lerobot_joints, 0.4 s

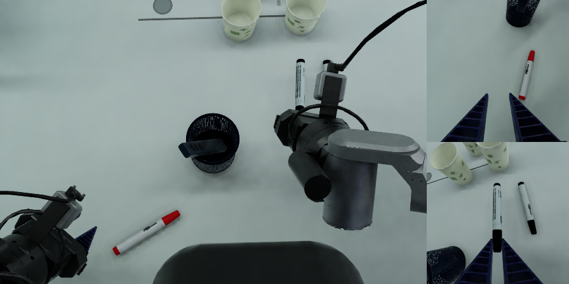R joints -56 -58 75 -118 -23 64 12, 414 -155 92, 60 8 -80, -15 -97 -20, 16. L joints 29 50 -5 -138 47 49 107, 241 214 99, 47 -42 -78, -66 -75 0, 34. Camera 114 6 1129, 24 -1 -97, -3 -100 0
{"right_j1.pos": -55.6, "right_j2.pos": -58.1, "right_j3.pos": 75.1, "right_j4.pos": -118.0, "right_j5.pos": -22.7, "right_j6.pos": 63.5, "right_j7.pos": 12.0, "right_grip.pos": 15, "left_j1.pos": 28.7, "left_j2.pos": 50.1, "left_j3.pos": -4.7, "left_j4.pos": -138.2, "left_j5.pos": 47.0, "left_j6.pos": 49.1, "left_j7.pos": 106.7, "left_grip.pos": 33}

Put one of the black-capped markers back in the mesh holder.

{"right_j1.pos": -66.8, "right_j2.pos": -60.0, "right_j3.pos": 57.6, "right_j4.pos": -113.9, "right_j5.pos": -67.5, "right_j6.pos": 68.6, "right_j7.pos": 7.1, "right_grip.pos": 0, "left_j1.pos": 28.7, "left_j2.pos": 50.1, "left_j3.pos": -4.7, "left_j4.pos": -138.2, "left_j5.pos": 47.0, "left_j6.pos": 49.1, "left_j7.pos": 106.7, "left_grip.pos": 34}
